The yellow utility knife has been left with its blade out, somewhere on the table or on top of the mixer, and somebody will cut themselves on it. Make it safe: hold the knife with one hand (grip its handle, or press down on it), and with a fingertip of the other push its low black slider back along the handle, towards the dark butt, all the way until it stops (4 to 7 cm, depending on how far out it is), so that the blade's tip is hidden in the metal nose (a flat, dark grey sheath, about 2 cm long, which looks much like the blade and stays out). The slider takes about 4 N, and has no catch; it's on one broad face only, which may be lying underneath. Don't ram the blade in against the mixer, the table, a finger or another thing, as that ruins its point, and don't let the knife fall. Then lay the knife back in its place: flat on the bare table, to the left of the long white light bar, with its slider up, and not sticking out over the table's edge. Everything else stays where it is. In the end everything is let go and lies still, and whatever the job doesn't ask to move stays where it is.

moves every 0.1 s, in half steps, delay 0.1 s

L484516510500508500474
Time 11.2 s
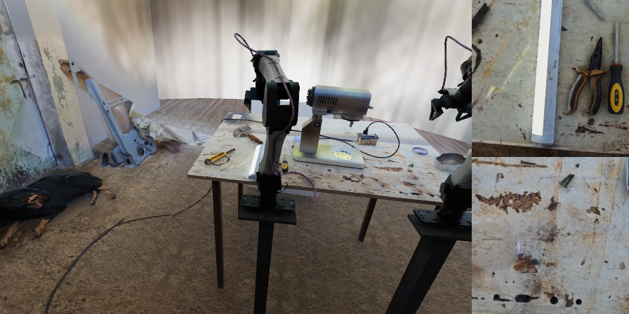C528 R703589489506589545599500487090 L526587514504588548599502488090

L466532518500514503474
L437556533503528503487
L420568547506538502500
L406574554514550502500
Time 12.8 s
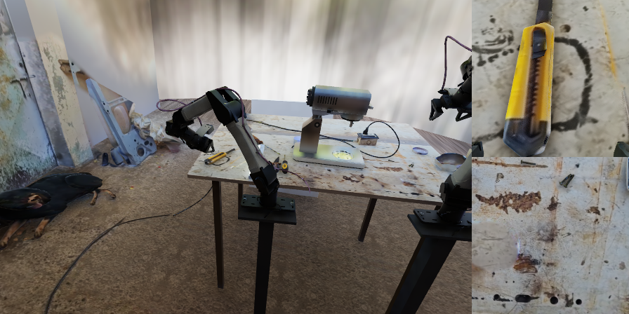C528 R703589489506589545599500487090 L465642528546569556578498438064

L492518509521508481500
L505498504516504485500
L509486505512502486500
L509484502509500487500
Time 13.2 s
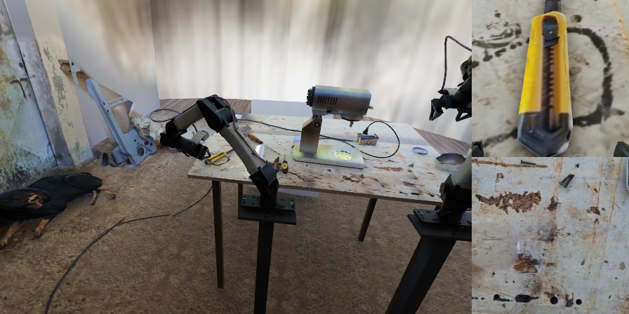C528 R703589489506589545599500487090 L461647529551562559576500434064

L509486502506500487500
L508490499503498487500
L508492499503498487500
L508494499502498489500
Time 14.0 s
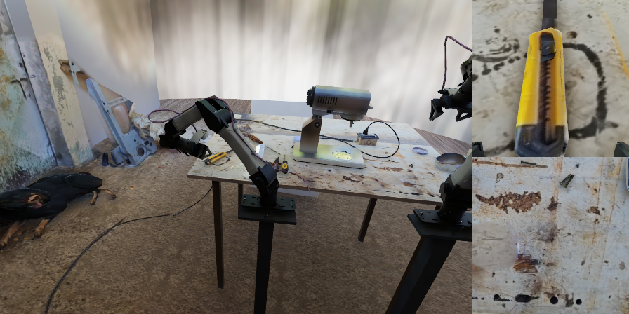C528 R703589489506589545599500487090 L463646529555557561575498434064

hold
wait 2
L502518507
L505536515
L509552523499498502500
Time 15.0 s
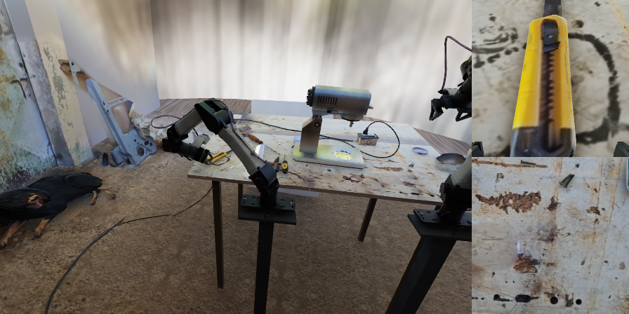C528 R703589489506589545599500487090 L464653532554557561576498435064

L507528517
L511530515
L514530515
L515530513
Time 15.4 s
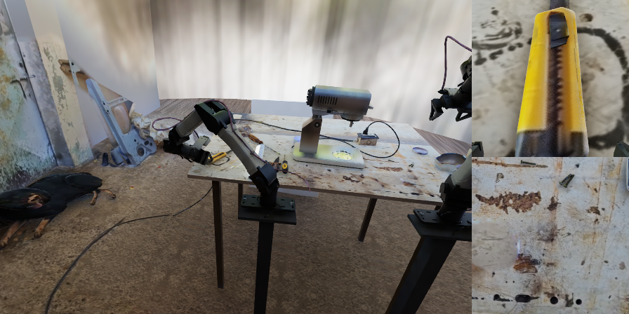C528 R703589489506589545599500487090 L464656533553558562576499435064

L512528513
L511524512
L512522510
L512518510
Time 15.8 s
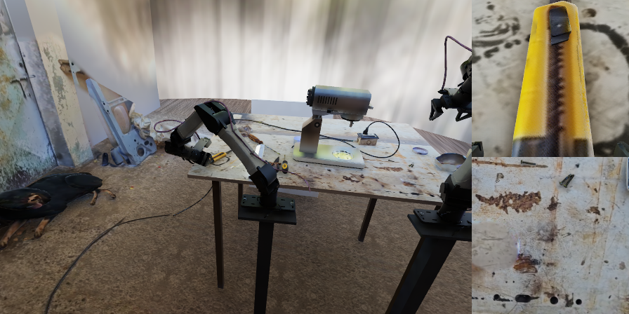C528 R703589489506589545599500487090 L465658534553558562576499435064

L512516508
L510514506
L509512505
L509512505
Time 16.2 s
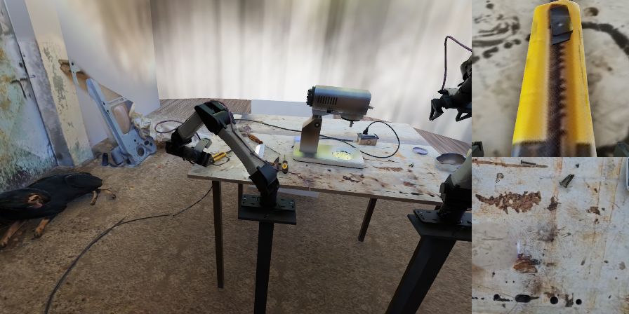C528 R703589489506589545599500487090 L465659535553558562576499435064

L510512503
L509510502
L506506502
hold
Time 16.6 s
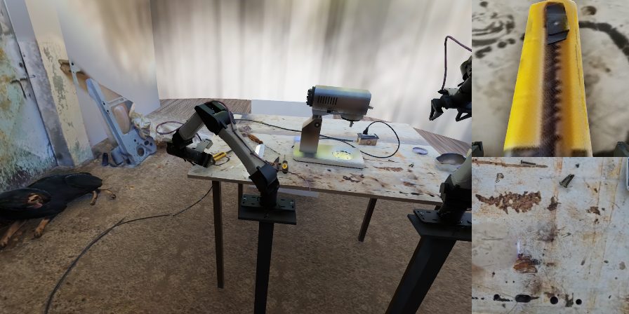C528 R703589489506589545599500487090 L466661535554558561576498435064

hold
hold
hold
L501500498500500500460
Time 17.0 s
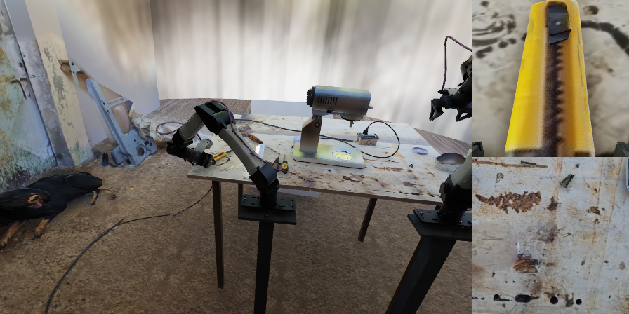C528 R703589489506589545599500487090 L466661536553558562576498435064

L503500497500500500460
L501500498500500500460
L500500497499500502460
L500500497499500502460
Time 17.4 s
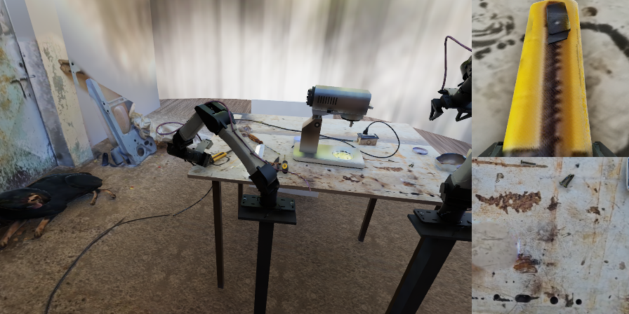C528 R703589489506589545599500487090 L466661536554557562576498435042

L500500497499500502460
R486508507502492501460 L498474499
R471516512505484504460 L498448499
R448530521508472507460 L531420500499508502490
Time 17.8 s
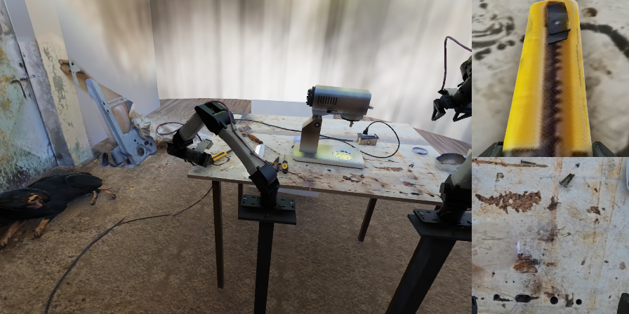C528 R702590489505589544599500488061 L467661535554557562576498435042

R426534528513460509460 L561392503500516503490
R410532534519452508460 L607390502503528505490
R405530537523448510478 L639408495503536505490
R404528538526446512500 L656440484502540504490
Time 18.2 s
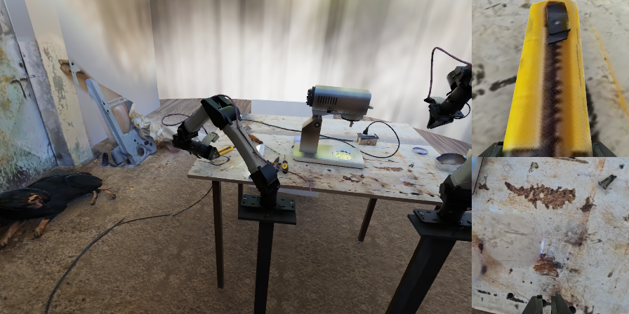C528 R692599492493589544600505506002 L478651536560557556571497429042

R404530538527444515500 L657464477502542504490
R401528536527442515500 L653472476503542505490
R396528532528442516500 L647472479506540508490
R394528528530440518500 L645472479509540511490
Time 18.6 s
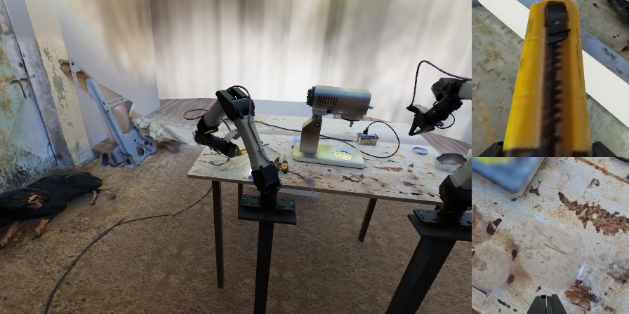C528 R678608495475585545594510533000 L506648532572556539552492415042

R394528522530440518500 L640474481512540510490
R394528519531438519500 L637476478512538510490
R393528516530436520500 L636480477511536509490
R395534512530434523500 L635482471509536508490
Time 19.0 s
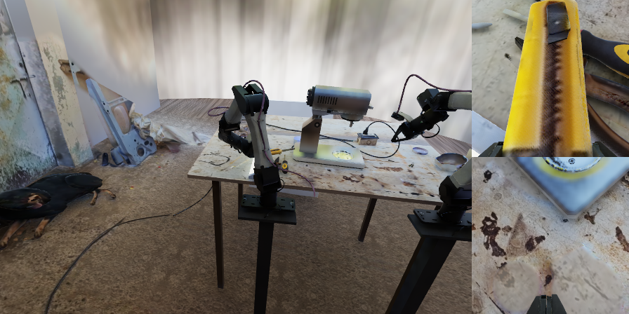C528 R662616497455579543580513559000 L533647526579557521530494405042

R393534508532432525500 L634482470510534506490
R392534502535430527500 L634484467510532506490
R391532501538430530500 L633484464509530505490
R396536498538432533500 L632484463510530503490
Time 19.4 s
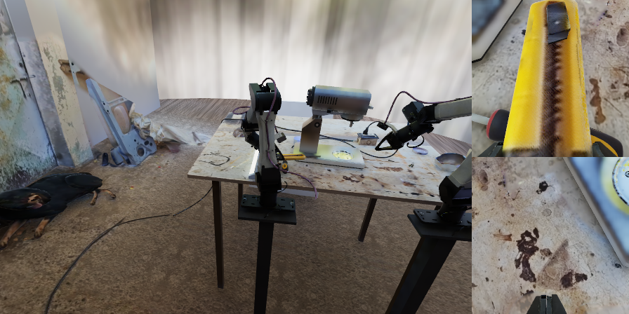C528 R648626497436570532556514582000 L558647518581558502507494400042

R399538495538436533500 L630486462511528502490
R410538497535446530500 L618496461511524499490
R420536497532456527500 L608504464511520496490
R435528502524472521500 L578522480511512496490
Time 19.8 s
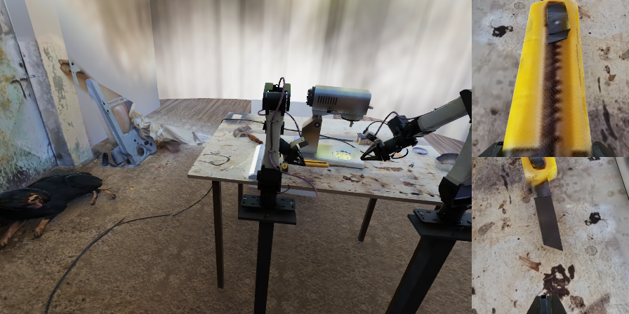C528 R634637495421558519529509595000 L580648506580558485487493401042

R446524504520482517500 L555536497514506496490
R458516506515488513500 L529542515514500496490
R466514505509494511500 L513548522511498496490
R475510502505496510500 L506538524511498496490
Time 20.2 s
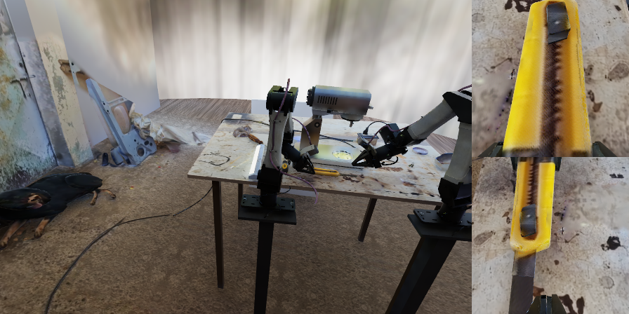C528 R627643496417553516520502598000 L588655500579558480481493402042

R479508500502496507500 L506526524513498498490
R483506498500498506500 L506516521513498498490
R486506498 L504512520513498498490
R488504495 L503510518510498498490
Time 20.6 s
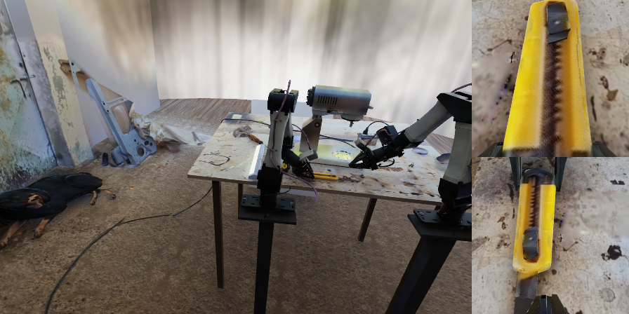C528 R625645496416551517519500598000 L588660501580558482481494402042

R491508495 L500512516507498501490
R492506493 L500512513
R494506492 L498512511
R494504492 L497512510
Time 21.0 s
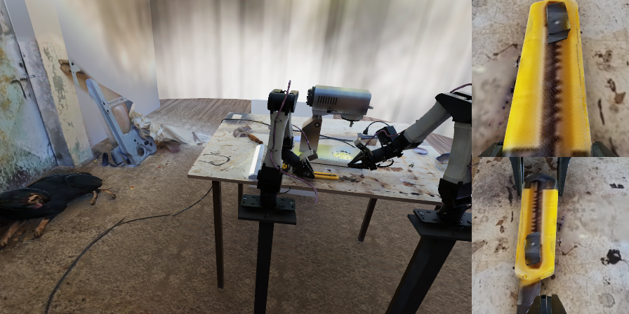C528 R624645497415550517519500598000 L589661502581556483481497402042

R495506493 L497512510505498504490
R495504493 L497512510505498504490
R498502496 L495510509503498505490
R498500496 L495510509503500505490
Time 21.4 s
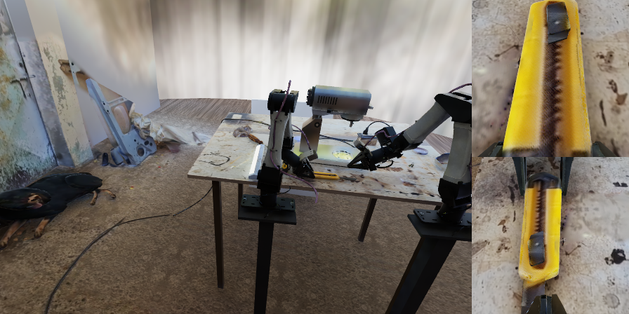C528 R624646496415550516519501598000 L589661502581556483481497402042

L496510507503500505490
L496510507503500505490
R483516498 L496510507503500505490
R470530501498500499500 L496510507503500505490
R470532501 L496510507503500505490
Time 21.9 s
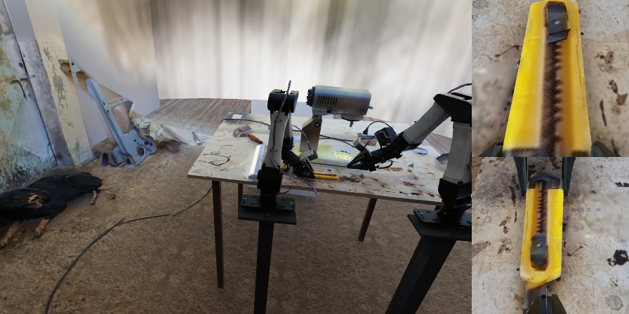C528 R622647496415550515519502598000 L589661502581556483481497402042

R475526508 L496510507503500505490
R481520516504506498500 L496510507503500505490
R483520517503506497500 L496510507503500505490
R486518517503506497500 L496510507503500505490
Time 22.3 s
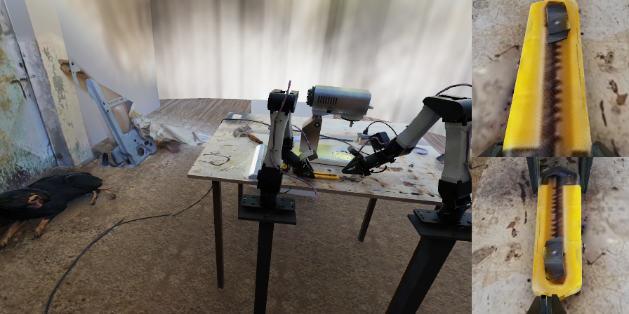C528 R617652494415550512517504598000 L589661502581556483481497402042

R492508519505506497500 L496510507503500505490
R493504520507506498500 L496510507503500505490
R492504519507506498500 L496510507503500505490
R490510518505506497500 L496510507503500505490
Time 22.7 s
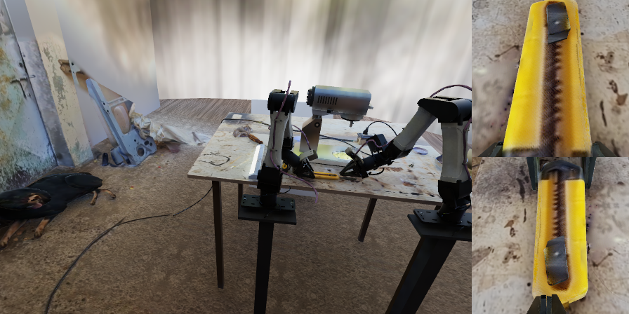C528 R616655494415551513518505598000 L589661502581556483481497402042

R491508516505506497500 L496510507503500505490
R493506518505506497500 L496510507503500505490
R494504519505506497500 L496510507503500505490
R496502517504504498500 L496510507503500505490
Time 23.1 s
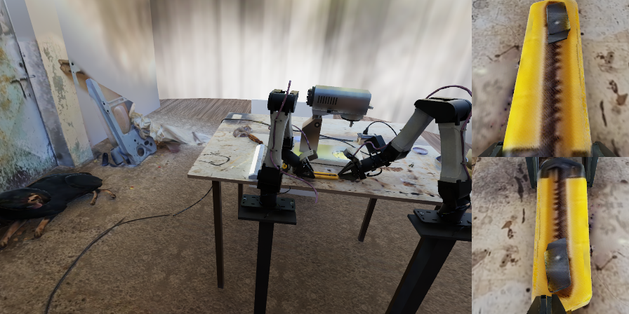C528 R614656494415551513518505598000 L589661502581556483481497402042

R498500517504504498500 L496510507503500505490
R498500517504504498500 L496510507503500505490
R500500516504504498500 L496510507503500505490
R500500516503504497500 L496510507503498505490
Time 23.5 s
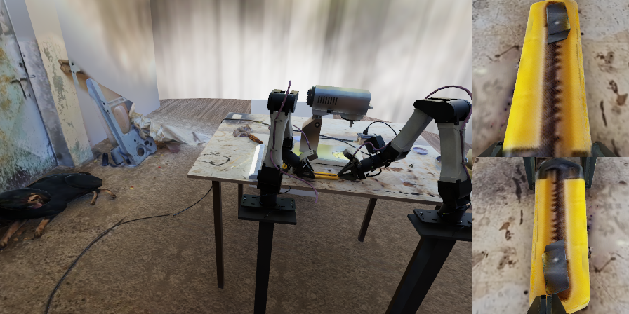C528 R614656495415551514519504598000 L589661502581556483481497402042

R500500513 L496510507503500505490
R501502511 L496510507503500505490
R502502504 L496510507503500505490
L496510507503500505490
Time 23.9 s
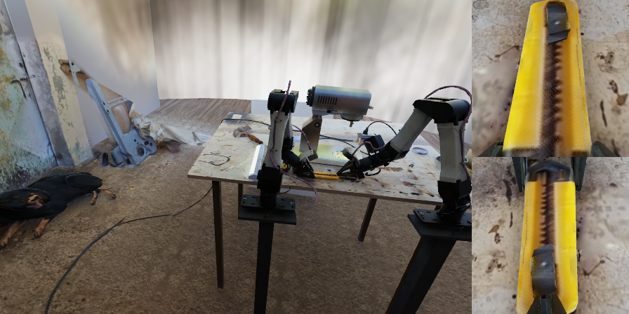C528 R614656496416552516520503598000 L589661502581556483481497402042

L496510507503500505490
L495510509503498505490
R498504499 L496510507503498505490
R494506500 L496510507503500505490
R492508501 L496510507503500505490
R490512499 L496510507503500505490
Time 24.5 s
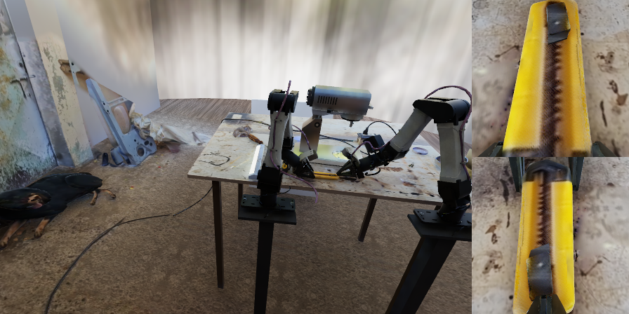C528 R614656497416552516520503598000 L589661502581556483481497402042

R482512500 L496510507503500505490
R476512500 L496510507503498505490
R473510501 L496510507503498505490
R466510500 L496510507503498505490
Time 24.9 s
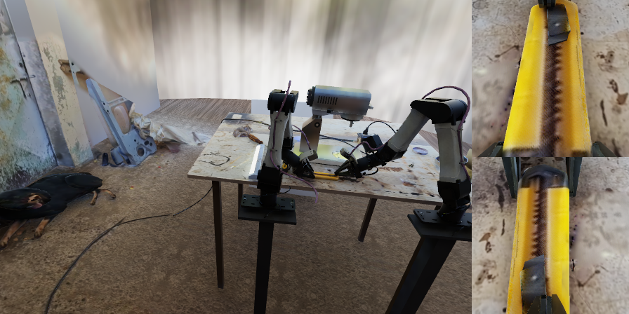C528 R612657498416551517521502598000 L589661502581556483481498402042

R460510497 L496510507503498505490
R465510491 L495510509502498507490
R469512490494498500500 L495510509502498507490
R471512491 L496510507502498507490
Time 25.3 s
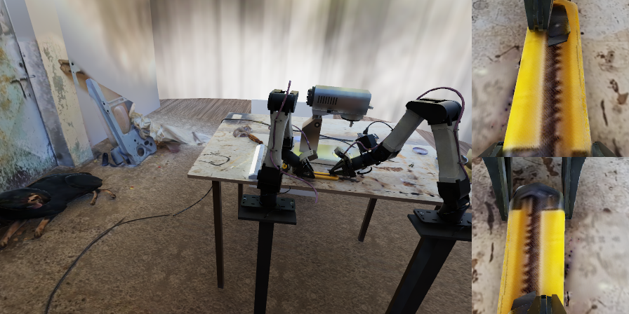C528 R606657500416551518521500598000 L589661502581556483481498402042

R471512491496498499500 L495510506500498506490
R470512492494498498500 L496510507500498506490
R471514494494498498500 L495510509500498506490
R473514495493498499500 L496510507500498506490
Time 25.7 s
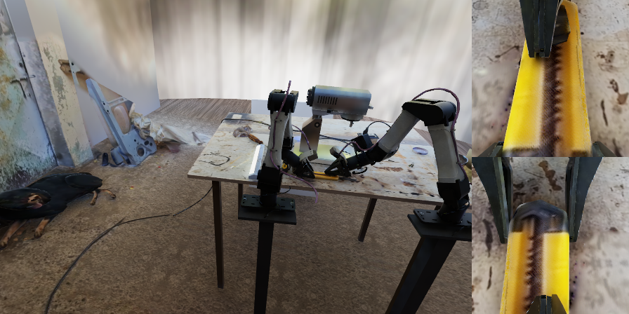C528 R601657501416551518520500598000 L589661502581556483481498402042

R485514495494500498500 L496510507502498507490
R488514495494500498500 L495510506502498507490
R488514495494502498500 L495510506502498507490
R484514497 L493510508502498507490
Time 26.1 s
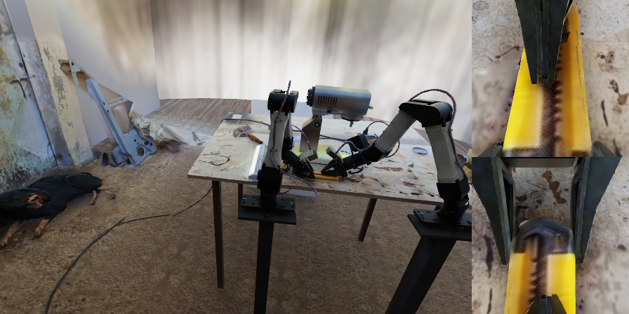C528 R597657501416551517520500598000 L589661502581555483481498402042

R484514497 L495510506502498507490
R487516497 L495510506502498507490
R487514497 L495510506502498507490
R490516497 L495510506502498507490
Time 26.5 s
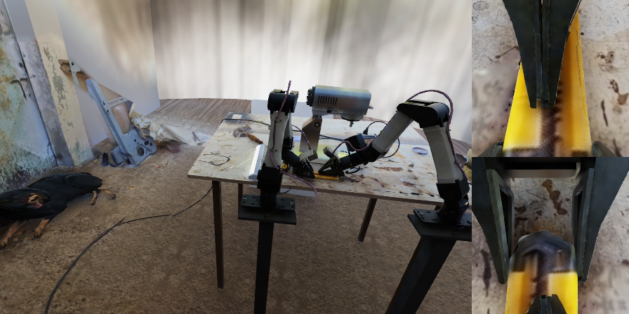C528 R594657502415551517520501598000 L589661502581555483481498402042

R495516496 L495510506502498507490
R500516494 L495510506500498506490
R504516493 L495508506500498506490
R504516493 L496508505
